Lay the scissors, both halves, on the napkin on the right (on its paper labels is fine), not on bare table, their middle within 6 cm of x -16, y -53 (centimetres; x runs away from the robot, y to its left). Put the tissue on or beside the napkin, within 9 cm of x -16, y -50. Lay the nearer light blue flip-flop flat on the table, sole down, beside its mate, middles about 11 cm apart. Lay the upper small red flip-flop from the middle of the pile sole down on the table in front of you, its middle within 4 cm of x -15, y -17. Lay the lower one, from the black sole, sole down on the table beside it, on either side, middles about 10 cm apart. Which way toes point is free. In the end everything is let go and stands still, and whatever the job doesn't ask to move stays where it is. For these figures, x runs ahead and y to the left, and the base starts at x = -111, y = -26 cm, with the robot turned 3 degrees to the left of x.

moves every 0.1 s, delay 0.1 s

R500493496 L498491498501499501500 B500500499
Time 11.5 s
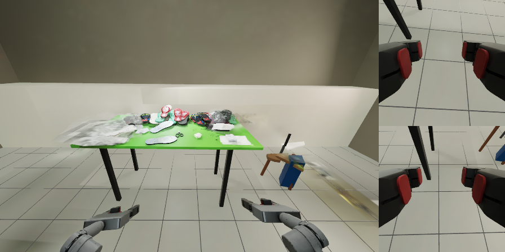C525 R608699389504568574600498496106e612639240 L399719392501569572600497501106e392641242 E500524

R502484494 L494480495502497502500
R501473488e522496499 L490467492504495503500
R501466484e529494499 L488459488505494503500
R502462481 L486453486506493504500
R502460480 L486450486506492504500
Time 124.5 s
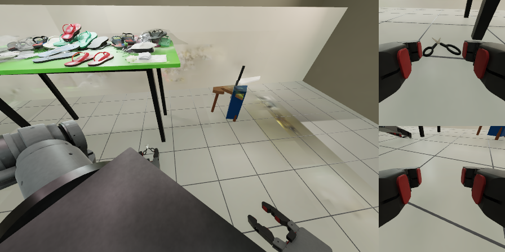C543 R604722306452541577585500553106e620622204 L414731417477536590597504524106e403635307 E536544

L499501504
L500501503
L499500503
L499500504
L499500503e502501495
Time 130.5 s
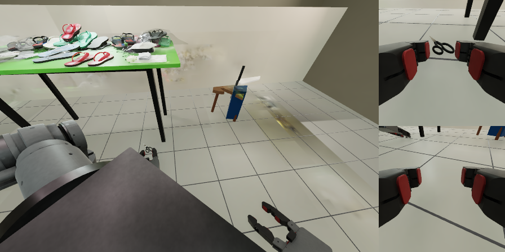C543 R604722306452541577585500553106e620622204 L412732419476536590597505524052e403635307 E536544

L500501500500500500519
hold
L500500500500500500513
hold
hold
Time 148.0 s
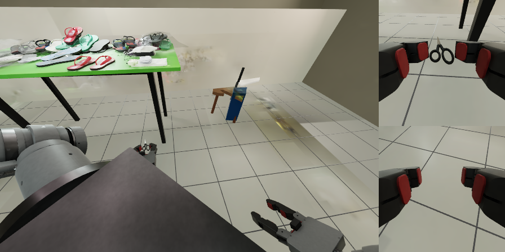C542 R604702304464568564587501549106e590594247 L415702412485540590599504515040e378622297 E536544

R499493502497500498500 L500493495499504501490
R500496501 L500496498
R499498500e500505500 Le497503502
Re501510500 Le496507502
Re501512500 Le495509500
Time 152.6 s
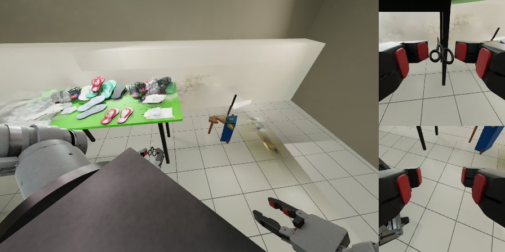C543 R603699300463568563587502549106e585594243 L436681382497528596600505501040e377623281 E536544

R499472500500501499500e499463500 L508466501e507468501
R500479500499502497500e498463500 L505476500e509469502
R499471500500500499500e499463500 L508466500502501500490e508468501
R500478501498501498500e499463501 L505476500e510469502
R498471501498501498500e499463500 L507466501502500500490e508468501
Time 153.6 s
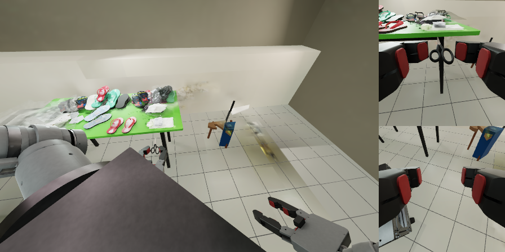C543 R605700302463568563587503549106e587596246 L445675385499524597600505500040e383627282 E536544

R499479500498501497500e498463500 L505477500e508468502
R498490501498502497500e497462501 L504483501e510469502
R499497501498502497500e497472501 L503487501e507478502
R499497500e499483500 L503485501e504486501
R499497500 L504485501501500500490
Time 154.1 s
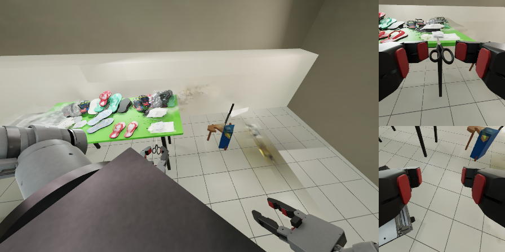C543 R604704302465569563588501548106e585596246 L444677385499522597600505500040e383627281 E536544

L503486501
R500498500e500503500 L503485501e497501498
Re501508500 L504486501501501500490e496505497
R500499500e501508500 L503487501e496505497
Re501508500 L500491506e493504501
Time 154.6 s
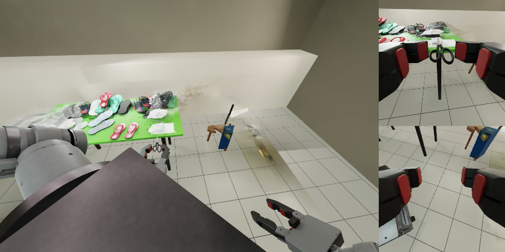C543 R606709303466570563588501547106e588597247 L449674388499521598600504500040e385629283 E536544

Re501508500 L499494511500502500490e490504506
Re501509500 L499495513e487503508
Re501509500 L498495513499502500490e488503509
Re501509500 L498495513e487503510
Re501509500 L498495513500502501490e488503511
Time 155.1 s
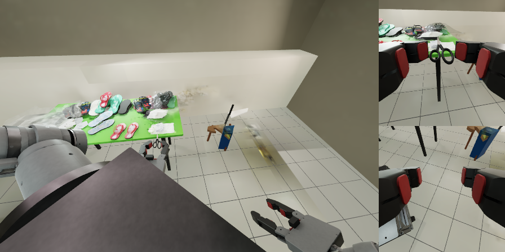C543 R606709303466570563588501547106e588598247 L448671393502521598600504497040e381628286 E536544

Re501509500 L498495512500502501490e487502511
Re501509500 L499497509e490503508
Re501509500 L498499509499502500490e489503509
Re501509500 L497501512e487501512
Re501509500 L496501514499502500490e488501513
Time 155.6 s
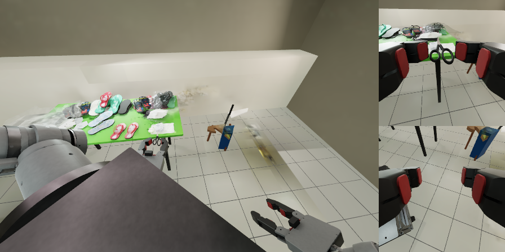C543 R606709303466570563588501547106e588598247 L446670400505523597600505494040e376625292 E536544

Re501509500 L496501513e488501514
Re501509500 L496501513500502500490e488501514
Re501509500 L496501514e488500514
Re501509500 L497501514499502500490e488499514
Re501509500 L497501512e488499513
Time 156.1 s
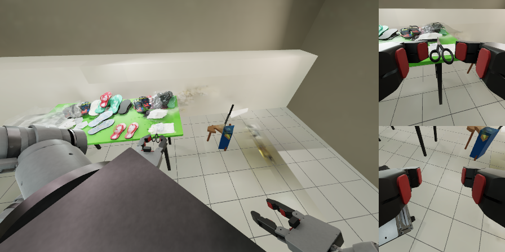C543 R606709303466570563588501547106e588598247 L444671407507523597599506491040e372622299 E536544

Re501509500 L497501512499502500490e489499513
Re501509500 L496501513e488498514
Re501509500 L496501514499502500490e489497515
Re501509500 L496501514e489497515
Re501509500 L496501514500502500490e490497515
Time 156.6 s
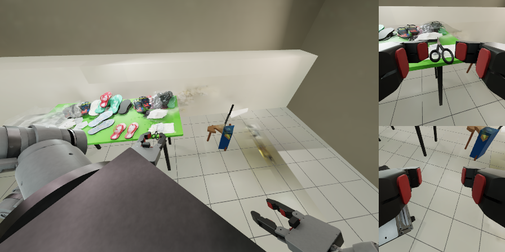C543 R606709303466570563588501547106e588598247 L442670413510524596599506489040e368618306 E536544

Re501509500 L496502513e489496515
Re501509500 L496501514499502500490e490495516
Re501509500 L496501513e490495514
Re501509500 L496501513499502500490e491495514
Re501509500 L496501513e491494515
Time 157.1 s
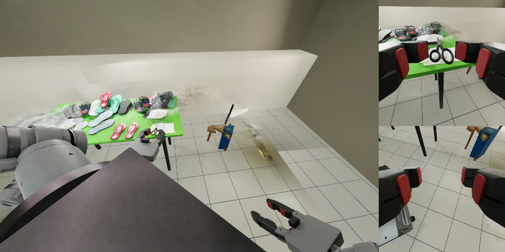C543 R606709303466570563588501547106e588598247 L441671420514526596599505485040e365613313 E536544

Re501509500 L496501513499502501490e492494515
Re501509500 L496501513e492494514
Re501509500 L496501512500501500490e493495513
Re501509500 L497501510500501500490e494496512
Re501509500 L497501509499502500490e493495511
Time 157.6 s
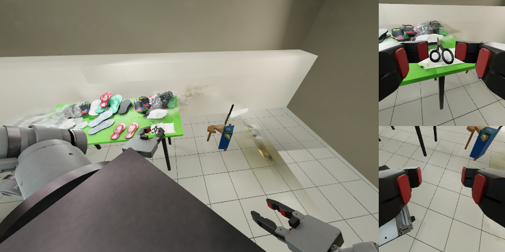C543 R606709303466570563588501547106e588598247 L439671427516527595598505482040e362608319 E536544

Re501509500 L497501508e493495510
Re501509500 L497501507e495498510
Re501509500 L498501507e496499509
Re501509500 L499500505e496499507
Re501509500 L499500504500501500490e495499507
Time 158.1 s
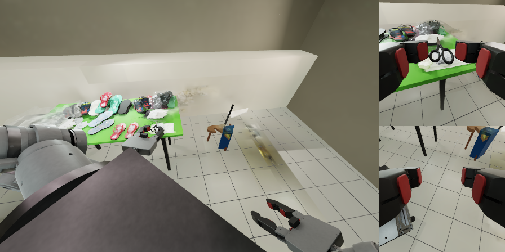C543 R606709303466570563588501547106e588598247 L438671430517527595598505481040e361605322 E536544

Re501509500 L498501505e495497507
Re501509500 L498501505e495498507
Re501509500 L498501504
Re501509500 L498500504499501500490
Re501509500 L498500504e495497506
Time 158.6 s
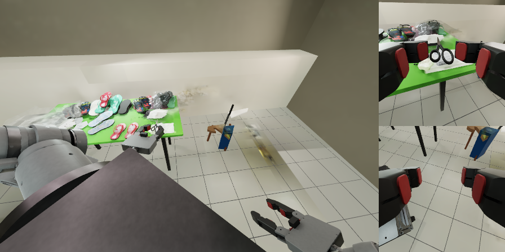C543 R606709303466570563588501547106e588598247 L437672432518528594598505480039e361603325 E536544

Re501509500 L498500505e497500505
Re501509500 L499502504e498501506
Re501509500 L498501504e497500507
Re501509500 L498500504
Re501509500 L498500504
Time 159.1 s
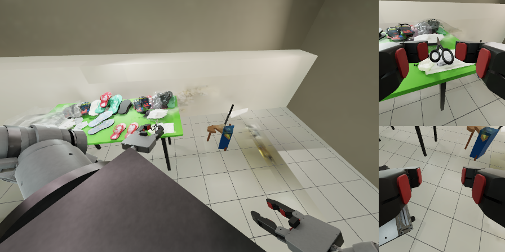C543 R606709303466570563588501547106e588598247 L436672434519528594598505479039e360601327 E536544

Re501509500 L498501504500501500490
Re501509500 L499501504
Re501509500 L499500503
Re501509500
Re501509500
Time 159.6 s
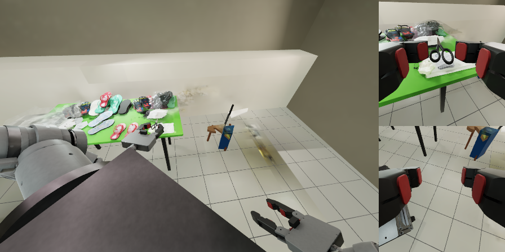C543 R606709303466570563588501547106e588598247 L436671436520528594598504478039e360600328 E536544

Re501509500
Re501509500
Re501509500
Re501509500
L501503503499500501490
L502506506497501502490
L503506507497501502490
L501504506
L502503505499500501490
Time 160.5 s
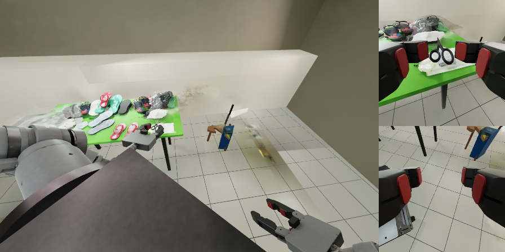C543 R606709303466570563588501547106e588598247 L437674438519532593597506478039e360598330 E536544

L502504505498500502490
L502505505
L502504504498500501490
L502503504
L501504504499501501490
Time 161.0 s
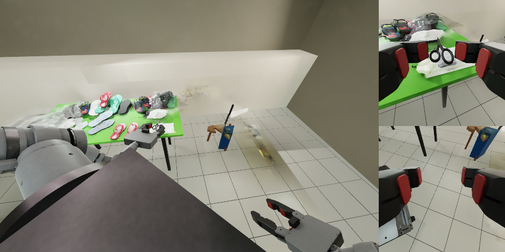C543 R606709303466570563588501547106e588598247 L437677440518535592597508478039e361598332 E536544

L501502503
L501501502499500501490
L501502503
L500503504499500501490
L501502503e502496507
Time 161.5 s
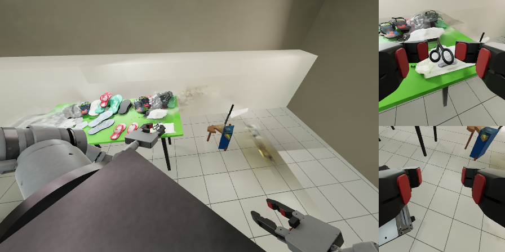C543 R606709303466570563588501547106e588598247 L438678441519536591597508477039e362598334 E536544

L501502502499500501490
L502501503499500501490
L501502503499500501490
L501502502
L501501502499500501490
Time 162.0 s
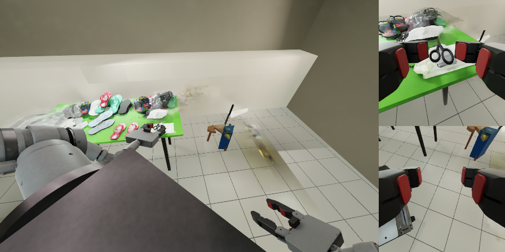C543 R606709303466570563588501547106e588598247 L439679443519538591597509476039e363597336 E536544

L501501503
L501502503
L501501502
hold
hold
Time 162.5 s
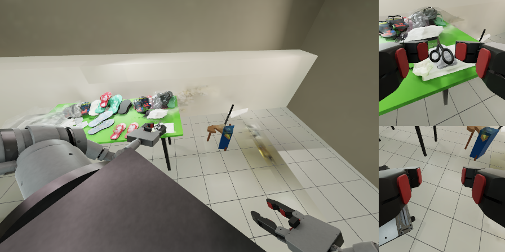C543 R606709303466570563588501547106e588598247 L439679444518539590597510476039e363597337 E536544

hold
L500501500
L500503500
L500503500
L500503500
L500502500
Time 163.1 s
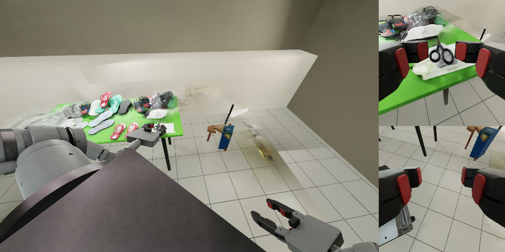C543 R606709303466570563588501547106e588598247 L439681444518539590597510476039e364598336 E536544

L500502500e500497503
hold
L500501500
L500501500
L500501500
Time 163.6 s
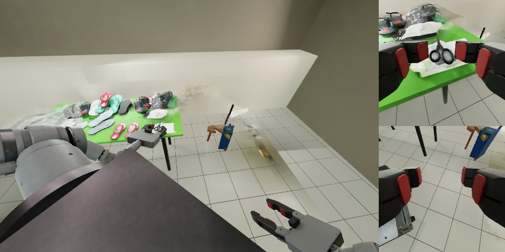C543 R606709303466570563588501547106e588598247 L440683443519540590596510475039e364598337 E536544

L500501500
L500502500
hold
L500501500
hold
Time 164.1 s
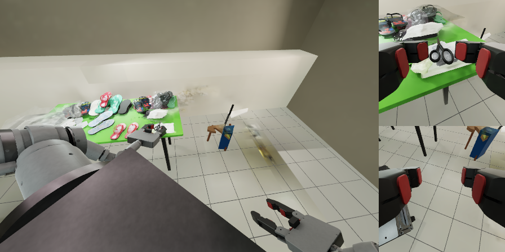C543 R606709303466570563588501547106e588598247 L439683444518539590596510476039e364599337 E536544

L500501500
L500501500
L500502500
hold
L500501500
